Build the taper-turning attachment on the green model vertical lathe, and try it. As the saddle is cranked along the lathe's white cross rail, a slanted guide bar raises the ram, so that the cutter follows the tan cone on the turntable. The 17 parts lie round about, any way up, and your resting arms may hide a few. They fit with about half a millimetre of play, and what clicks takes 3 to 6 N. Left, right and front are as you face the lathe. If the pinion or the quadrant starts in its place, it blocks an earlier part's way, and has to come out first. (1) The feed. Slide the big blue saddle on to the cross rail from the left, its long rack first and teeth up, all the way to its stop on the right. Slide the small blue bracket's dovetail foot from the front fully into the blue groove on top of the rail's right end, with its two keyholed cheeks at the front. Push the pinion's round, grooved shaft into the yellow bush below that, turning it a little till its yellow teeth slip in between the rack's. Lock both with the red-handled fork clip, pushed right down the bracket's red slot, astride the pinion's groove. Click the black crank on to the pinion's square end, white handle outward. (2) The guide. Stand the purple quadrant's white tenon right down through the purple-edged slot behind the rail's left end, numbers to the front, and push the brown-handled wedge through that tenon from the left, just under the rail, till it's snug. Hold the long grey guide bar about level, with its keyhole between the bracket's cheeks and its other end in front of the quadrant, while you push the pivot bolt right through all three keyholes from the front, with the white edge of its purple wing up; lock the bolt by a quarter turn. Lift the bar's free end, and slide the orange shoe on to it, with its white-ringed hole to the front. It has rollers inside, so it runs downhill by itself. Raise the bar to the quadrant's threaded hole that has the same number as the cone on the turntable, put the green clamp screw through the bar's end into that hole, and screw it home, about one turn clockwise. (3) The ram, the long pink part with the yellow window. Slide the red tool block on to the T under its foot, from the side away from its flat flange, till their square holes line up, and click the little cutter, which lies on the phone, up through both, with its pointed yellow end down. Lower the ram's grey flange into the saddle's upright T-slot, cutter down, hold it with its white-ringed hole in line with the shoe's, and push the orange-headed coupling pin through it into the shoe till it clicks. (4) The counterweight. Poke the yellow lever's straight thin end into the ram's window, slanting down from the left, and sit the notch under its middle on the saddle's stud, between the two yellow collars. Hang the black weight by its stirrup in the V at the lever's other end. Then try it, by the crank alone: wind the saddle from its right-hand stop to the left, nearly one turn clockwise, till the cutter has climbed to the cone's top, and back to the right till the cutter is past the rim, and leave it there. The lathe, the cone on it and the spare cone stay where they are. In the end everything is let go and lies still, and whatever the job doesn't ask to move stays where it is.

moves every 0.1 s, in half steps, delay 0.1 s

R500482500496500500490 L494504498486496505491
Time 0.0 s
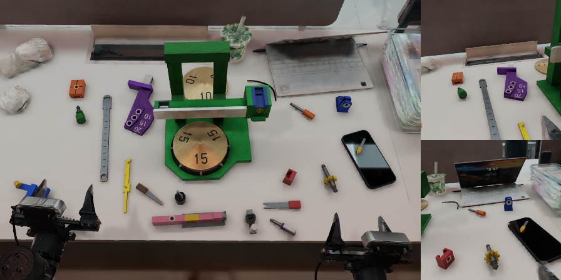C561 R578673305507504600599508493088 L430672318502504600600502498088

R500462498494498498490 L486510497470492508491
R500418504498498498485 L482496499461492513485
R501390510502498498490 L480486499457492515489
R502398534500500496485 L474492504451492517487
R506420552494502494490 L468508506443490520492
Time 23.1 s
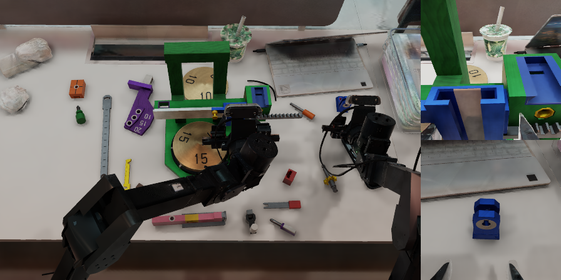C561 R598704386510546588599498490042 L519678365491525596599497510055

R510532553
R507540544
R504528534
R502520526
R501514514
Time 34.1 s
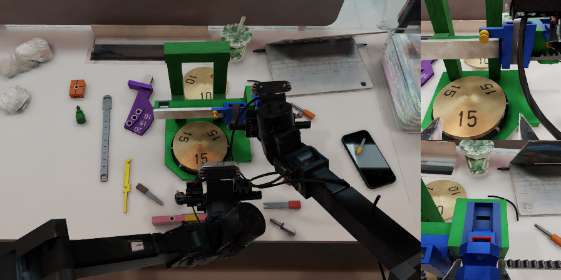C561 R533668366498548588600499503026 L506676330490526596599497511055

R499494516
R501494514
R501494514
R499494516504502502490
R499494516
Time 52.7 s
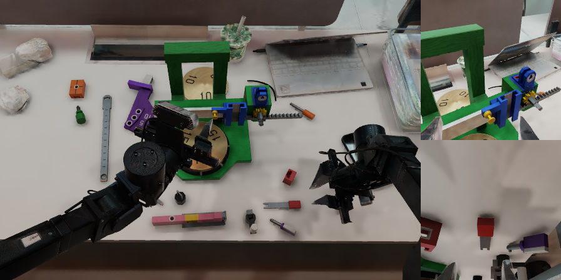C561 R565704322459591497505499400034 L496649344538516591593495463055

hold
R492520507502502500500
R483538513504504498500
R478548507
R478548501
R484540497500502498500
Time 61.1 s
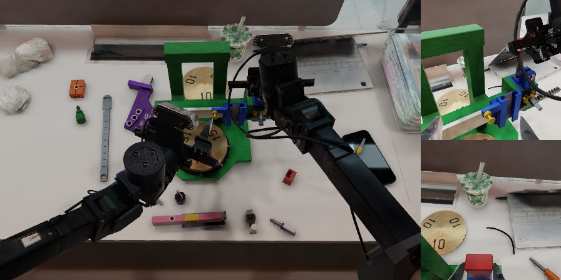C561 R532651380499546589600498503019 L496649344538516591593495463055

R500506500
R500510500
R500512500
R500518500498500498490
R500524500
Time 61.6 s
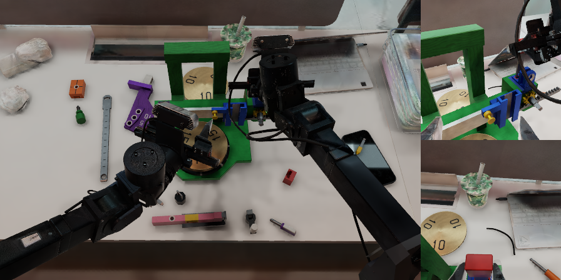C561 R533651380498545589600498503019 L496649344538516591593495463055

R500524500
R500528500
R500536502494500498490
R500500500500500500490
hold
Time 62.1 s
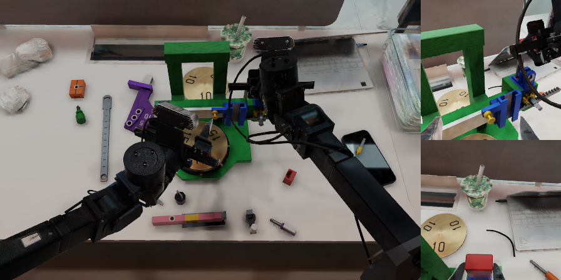C561 R533651379499543590600498502019 L496649344538516591593495463055

R500506500
R500506500
R500502500496500498490
R500498500492500497490
R500496502494500498490
R500500504
R500506504
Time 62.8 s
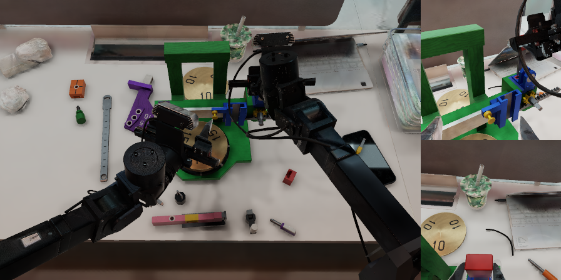C561 R533649380499545589600497502019 L496649344538516591593495463055

R498506502
R498506502
R498506502
R498506502
R498506502
hold
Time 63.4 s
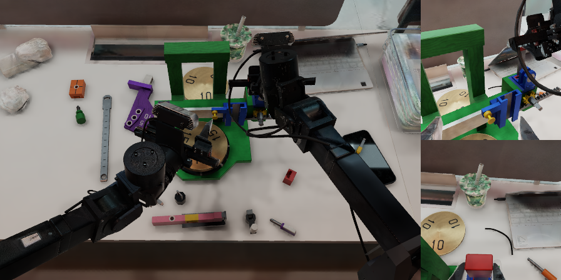C561 R533650380499546589600497502019 L496649344538516591593495463055

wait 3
R500502500
R500506502502500500490
R500506502
R500504500
R500500500504500502490
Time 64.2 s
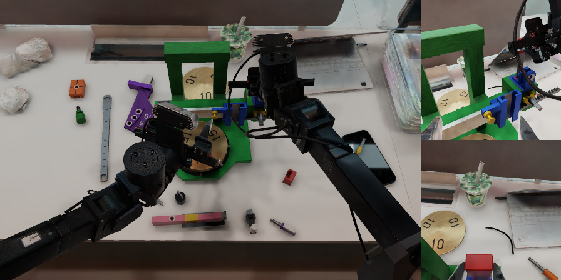C561 R533651380499546589600497502019 L496649344538516591593495463055

hold
R500500500
hold
R500502502
R500504502
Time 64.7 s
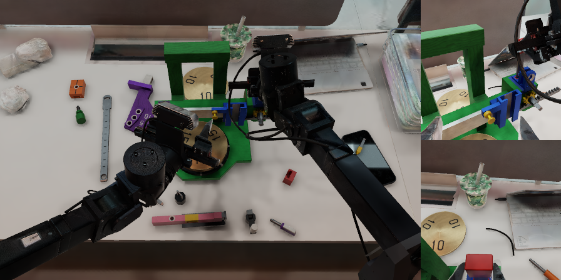C561 R533651380499545589600498502019 L496649344538516591593495463055

R500506502
R500508500
R500514500
R500520498498500498490
R500522498
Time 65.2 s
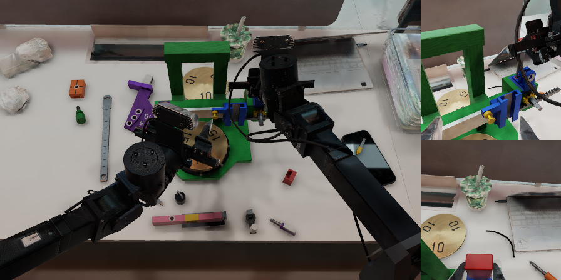C561 R533651380499543590600498502019 L496649344538516591593495463055

R500526498494500498490
R500500500500500500490
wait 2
R500504500
R500500498496500500490
R500494496494500498490
R500492496
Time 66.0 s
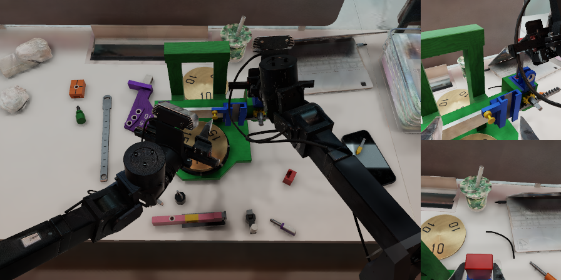C561 R533650380499544590600498502019 L496649344538516591593495463055

R500494498
hold
hold
hold
hold
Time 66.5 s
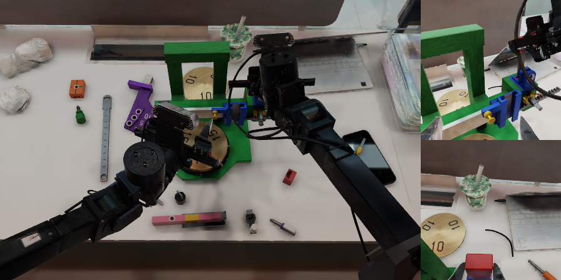C561 R533650380499545590600497502019 L496649344538516591593495463055

hold
hold
hold
R500500500506500502490
R500500500510500501490
R500496500508500501490
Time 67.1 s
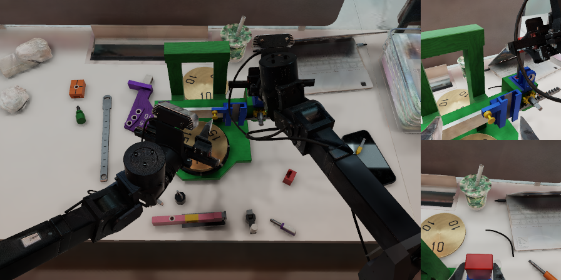C561 R533652380499543590600498502019 L496649344538516591593495463055

R502486500506502502490
R502484500
R502486500
R502486500
R502488500
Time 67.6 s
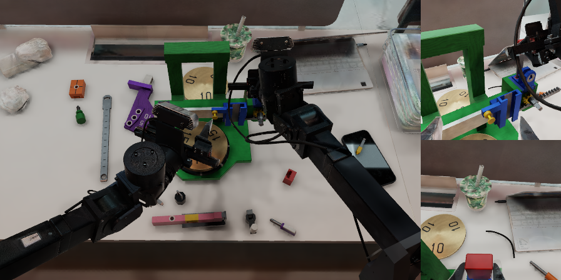C561 R533650380499542591600498502019 L496649344538516591593495463055

R502494500
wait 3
R500504498
R500504498500500498490
R500504498
R500502500
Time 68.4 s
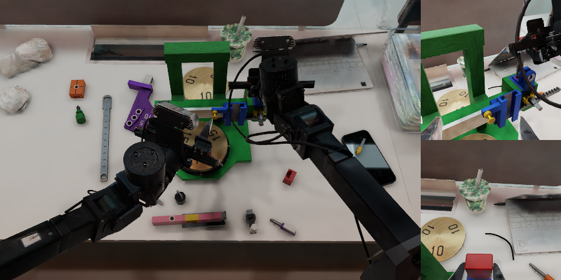C561 R533650380500541591600498501019 L496649344538516591593495463055

hold
R500502500
hold
R500504500
hold
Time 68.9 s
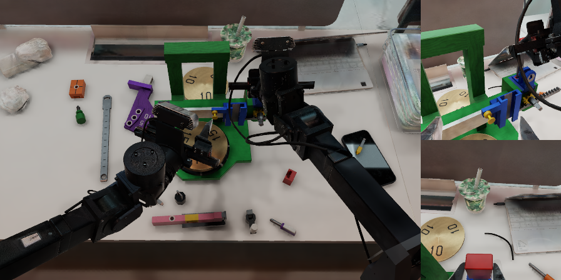C561 R533651380500541591600498501019 L496649344538516591593495463055

hold
hold
R500502498
R498502498
R498504500
hold
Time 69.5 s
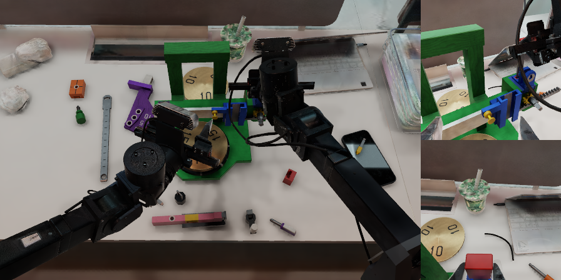C561 R533651380500540591600498501019 L496649344538516591593495463055

R500504502
R502504502
R502504502
R500506500
R500506498
R498508498
R496508498
R496510500
R496510500
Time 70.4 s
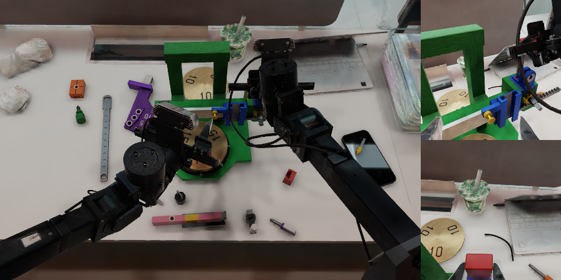C561 R533651380500540592600498501019 L496649344538516591593495463055

R496516500
R498522500
R498520500
R496526500496496498490
R496532500494496498490
R500500500500500500490
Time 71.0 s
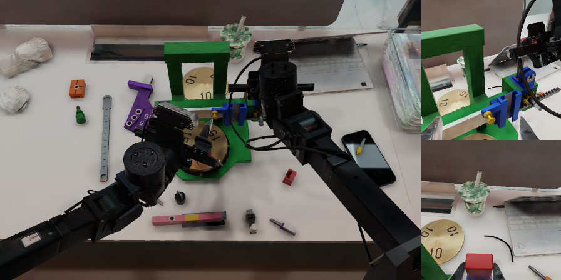C561 R533651380500538593600498501019 L496649344538516591593495463055

hold
R500506500
R500506500
R498500500496498500490
R498496500494498498490
R498496502494498500490
R498502504
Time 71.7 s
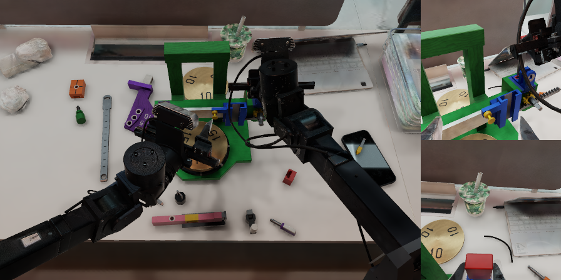C561 R533648379500539592600497501019 L496649344538516591593495463055

R498508502
R496508502
R496506502
R496506502
R496506502
R498504500
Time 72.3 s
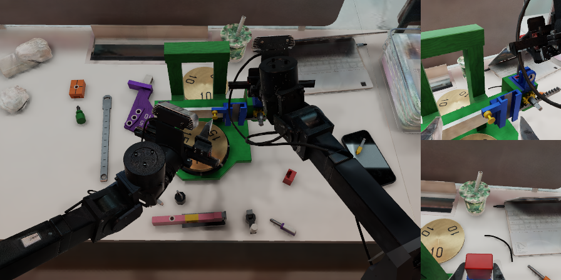C561 R533649380500540592600497501019 L496649344538516591593495463055

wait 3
R500502502
R502504502
R500504502
R500504502
R500506500
R500504500502500502490
R500504500
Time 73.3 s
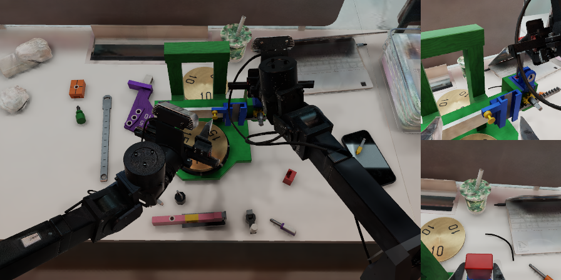C561 R533651380499541591600498502019 L496649344538516591593495463055

R500500500
R502498500
hold
hold
R502500500
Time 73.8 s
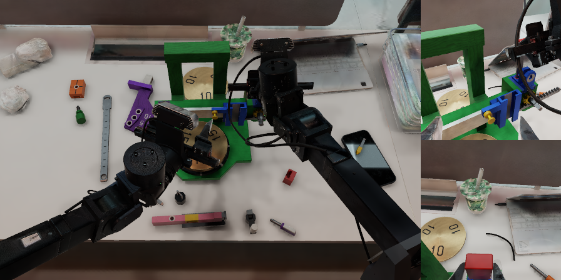C561 R533651380499540592600498502019 L496649344538516591593495463055

R500500500
R498500500
R498500502
hold
R500500504
R502502504
R502502502
R502502500
R500504498
R500504498
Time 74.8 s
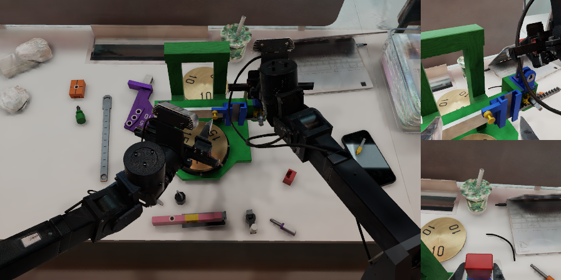C561 R533651380499540592600499502019 L496649344538516591593495463055

R498504500
R496504502
R498504504
R500504504
R502506504
R502506502
R500512502
R500518500498500498490
R500518500
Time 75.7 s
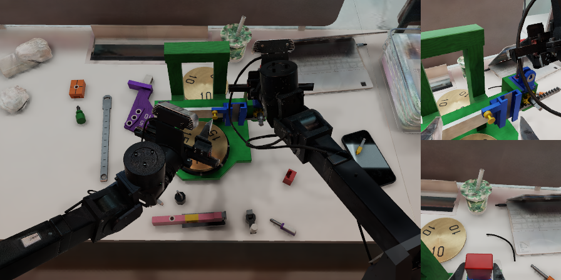C561 R533651380499539592600499502019 L496649344538516591593495463055

R500522500
R500528500
R500528500494500496490
R500532500494498496490
R498526498
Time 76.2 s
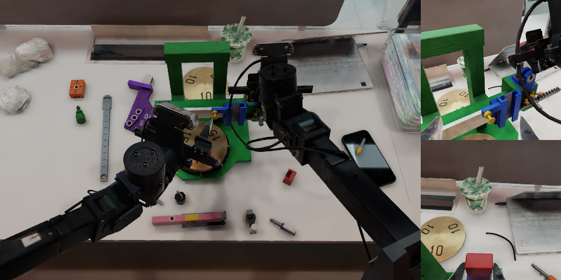C561 R533654380499540592600499502019 L496649344538516591593495463055

R498518498
R498520500
R498524500500500498490
R498520500
R498512502
